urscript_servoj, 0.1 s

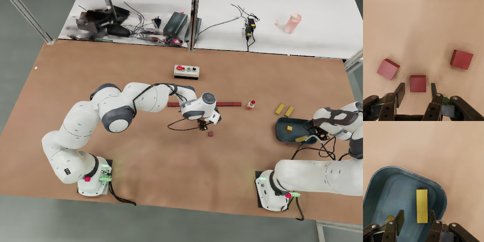R joints -8 -8 -34 -159 -8 152 36, 298 -764 96, 0 0 -100, -93 -36 0, 47. L joints -49 48 -18 -89 19 132 -4, 327 -92 24, -2 1 -100, -93 -36 1, 48. Camera -141 14 1178, 39 1 -92, 8 -100 2
servoj([-0.1322, -0.1406, -0.5878, -2.7779, -0.1437, 2.6473, 0.6355]) # right
rq_move(117) # right
servoj([-0.8496, 0.8401, -0.3137, -1.5504, 0.3244, 2.2956, -0.0674]) # left
rq_move(117) # left

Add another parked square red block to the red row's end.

servoj([-0.8628, 0.8699, -0.2981, -1.5362, 0.3403, 2.3232, -0.0723]) # left
